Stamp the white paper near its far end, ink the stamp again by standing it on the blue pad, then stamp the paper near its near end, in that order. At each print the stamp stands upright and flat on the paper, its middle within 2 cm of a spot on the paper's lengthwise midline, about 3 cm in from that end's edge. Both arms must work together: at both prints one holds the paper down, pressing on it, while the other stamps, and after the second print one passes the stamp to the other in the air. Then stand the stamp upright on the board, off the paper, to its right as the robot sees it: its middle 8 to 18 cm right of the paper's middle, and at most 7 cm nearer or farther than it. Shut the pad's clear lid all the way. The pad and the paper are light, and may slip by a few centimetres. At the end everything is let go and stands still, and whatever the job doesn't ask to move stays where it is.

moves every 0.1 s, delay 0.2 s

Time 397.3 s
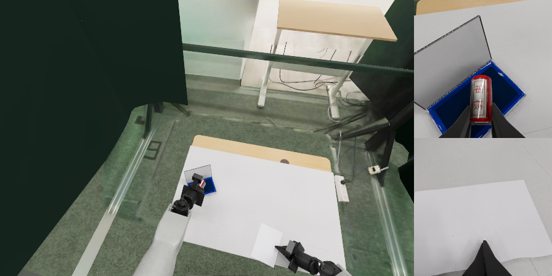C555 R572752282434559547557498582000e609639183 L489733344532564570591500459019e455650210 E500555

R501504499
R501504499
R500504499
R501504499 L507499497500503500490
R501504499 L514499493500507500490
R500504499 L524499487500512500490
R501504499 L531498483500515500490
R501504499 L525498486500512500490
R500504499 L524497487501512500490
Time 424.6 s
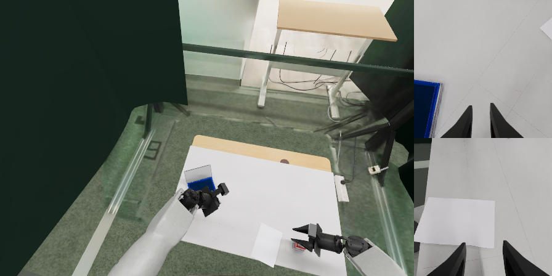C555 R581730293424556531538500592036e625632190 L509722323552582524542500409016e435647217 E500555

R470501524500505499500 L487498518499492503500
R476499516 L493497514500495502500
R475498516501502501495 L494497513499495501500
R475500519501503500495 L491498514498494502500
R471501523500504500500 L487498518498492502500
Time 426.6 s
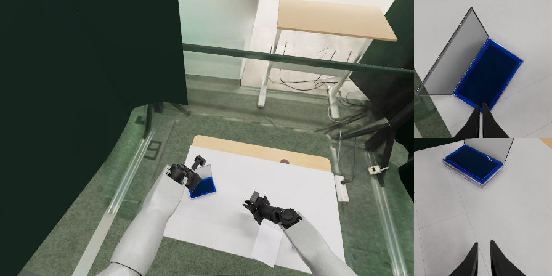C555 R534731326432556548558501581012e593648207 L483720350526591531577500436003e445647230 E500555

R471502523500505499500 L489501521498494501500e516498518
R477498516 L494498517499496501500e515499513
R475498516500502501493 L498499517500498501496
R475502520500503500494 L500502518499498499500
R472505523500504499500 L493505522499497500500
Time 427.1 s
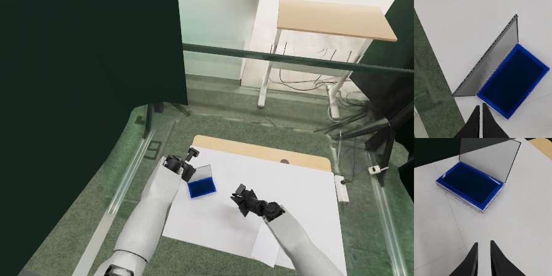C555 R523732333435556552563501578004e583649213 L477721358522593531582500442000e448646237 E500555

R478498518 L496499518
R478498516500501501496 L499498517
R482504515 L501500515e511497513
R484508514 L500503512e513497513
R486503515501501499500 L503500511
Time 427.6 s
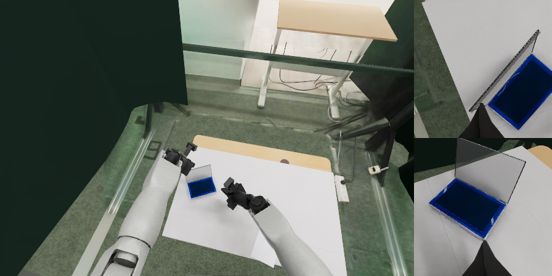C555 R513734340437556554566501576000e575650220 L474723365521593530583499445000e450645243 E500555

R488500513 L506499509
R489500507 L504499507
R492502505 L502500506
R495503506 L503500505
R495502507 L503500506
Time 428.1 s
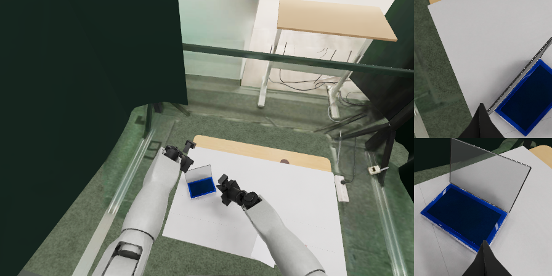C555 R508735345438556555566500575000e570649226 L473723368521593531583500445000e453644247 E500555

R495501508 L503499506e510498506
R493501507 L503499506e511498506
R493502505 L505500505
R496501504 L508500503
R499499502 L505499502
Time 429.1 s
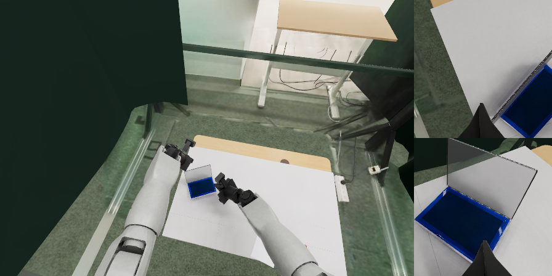C555 R506737347438557555566500575000e568649230 L473724370521593531583499445000e455643250 E500555

hold
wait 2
R500506500500501500500
R500513500
R499520500
R498523501499501500500
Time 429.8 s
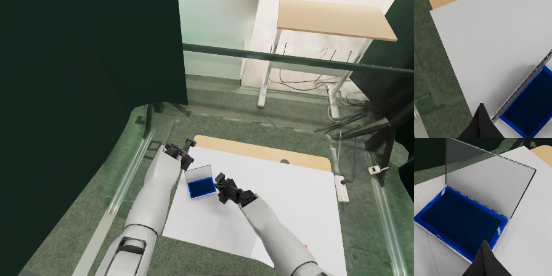C555 R506740347439557555567500574000e567648231 L473724371521593531583500444000e456643250 E500555

R499518502 L499506506
R498512502 L498513512499499501500e512493518
R499508502 L499522512e516491522
R499506502 L503527509
R500504500 L508521494
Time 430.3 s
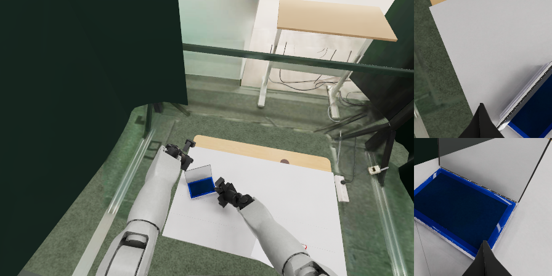C555 R506748347439556556567500574000e563647237 L472730374520593531583501445000e458642253 E500555

R501504499 L507513482
R501503498 L506505474
R501503498 L506501469
R501503498e506500502 L506498468
R501503498e506500502 L506497467
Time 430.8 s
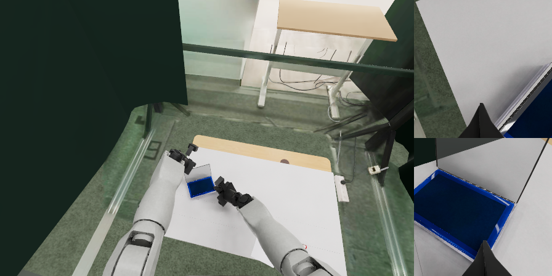C555 R506748348439556556567500574000e562646239 L476733368520593532583500445000e461643250 E500555

R502503497 L506501466
R502502499 L505504466
R504494500500500500514 L504508469
R508485502500500500506 L504511470
R522482503500500500519 L503512475
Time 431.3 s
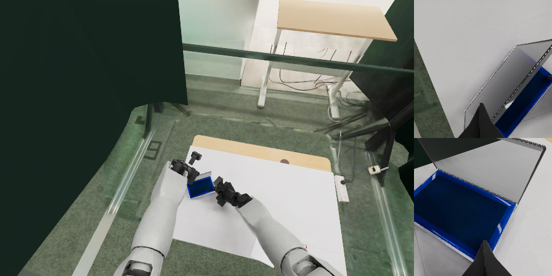C555 R505748348439557555567500574001e564647238 L480732355522592532583500445000e461647236 E500555

R530481505501499501514 L502513480
R535481507501500501510 L503512483e510502487
R533480498501498500519 L503511487e511501490
R526477487501496501518 L505513487
R524477480501495501511 L505513487
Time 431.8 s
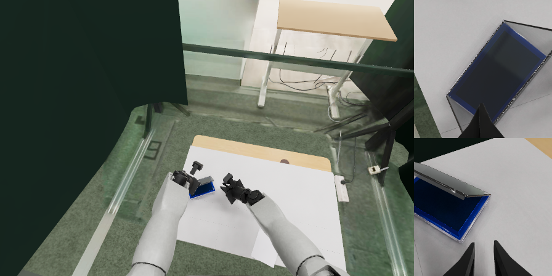C555 R520739348438558554566500576031e576648230 L481737346520593531583501445000e463649228 E500555

R516487484501497501500 L503510490
R515486485501497501517 L502511490
R516480483501496501516 L501512492
R517472481501494502509 L501514491
R520480481500495501508 L501516491
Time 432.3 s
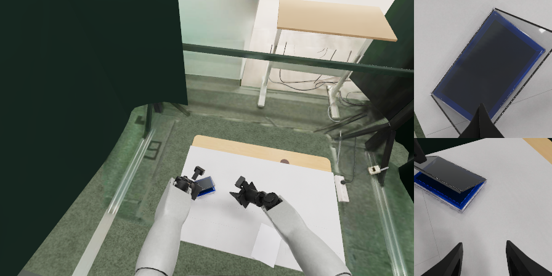C555 R529731339434557549560500580051e589648220 L483742343520593531583501444000e465649226 E500555

R519485484500497500508 L501517493
R507490491501498501505 L500515495
R497493497 L500512498
R492494501 L499505501
R492494501 L499502502
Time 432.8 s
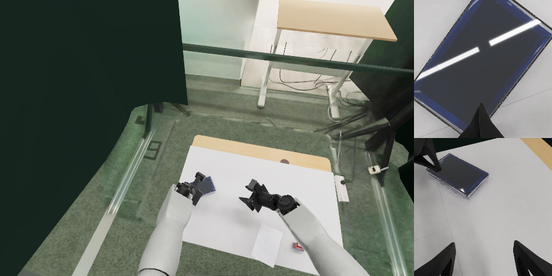C555 R538728334434559547557499582059e597647214 L483749340520593530583500444000e466649226 E500555

R493494502 L499494499
R496496502 L499486499
R498496502 L498474498500500500514
R499498501 L497468497500500500514
L494474497500500501512
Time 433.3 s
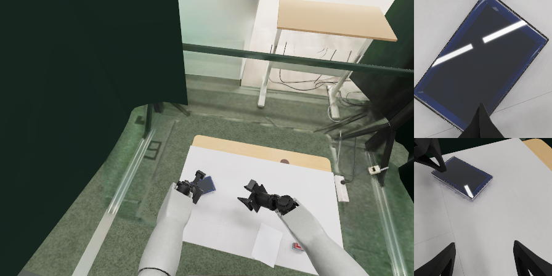C555 R536727334432557547557500582059e597647214 L485741341522593531583499445006e465649225 E500555

L494479497500500501535
L496481496499500501534
L497483496499500501520
L496486497
L496489498
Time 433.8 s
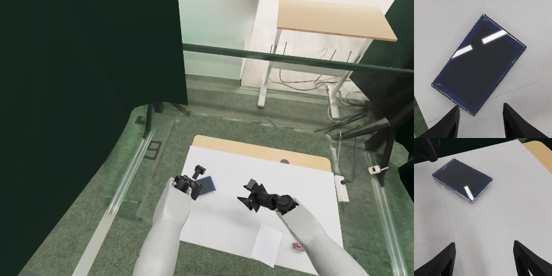C555 R536726334432557547557500582059e597647214 L484730341522593531583499444045e463650220 E500555

L496493497
L496495496500499501514
L496494497500499501514e506500494
L497494496499500500508e507500495
L500494497
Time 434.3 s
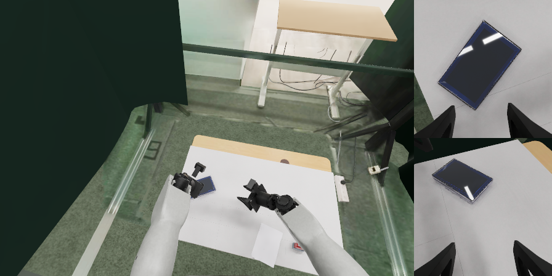C555 R536726334432557547557500582059e597647214 L483726341520593531583501444058e462650219 E500555

L502493498
L500496498
L499500497
L499501497
L499502497
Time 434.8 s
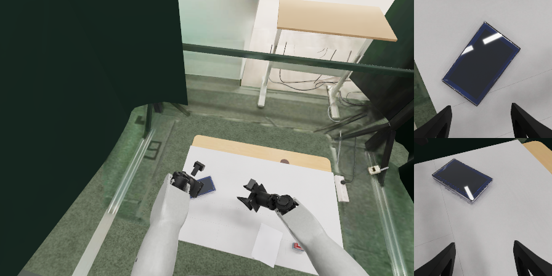C555 R536726334432557547557500582059e597647214 L483724341521593531583500444058e463650218 E500555

L499501498
hold
hold
hold
hold
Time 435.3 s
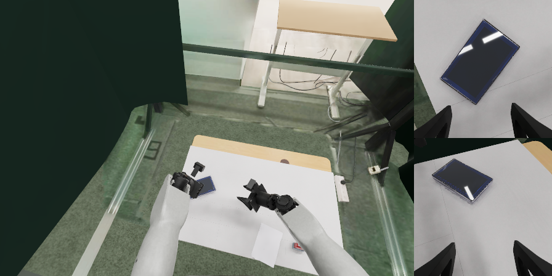C555 R536726334432557547557500582059e597647214 L483724340521593530583499444058e463650218 E500555

hold
hold
hold
hold
hold
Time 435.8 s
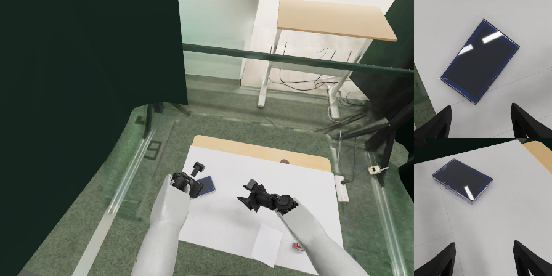C555 R536726334432557547557500582059e597647214 L483724340521593530583499444058e463650218 E500555

hold
hold
hold
hold
hold
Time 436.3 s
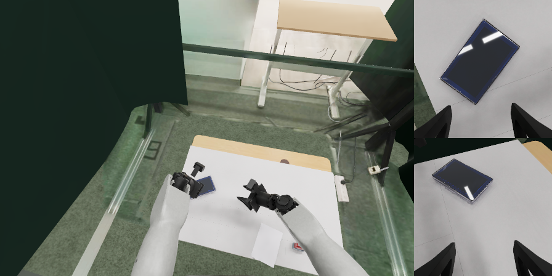C555 R536726334432557547557500582059e597647214 L483724340521593530583499444058e463650218 E500555

done
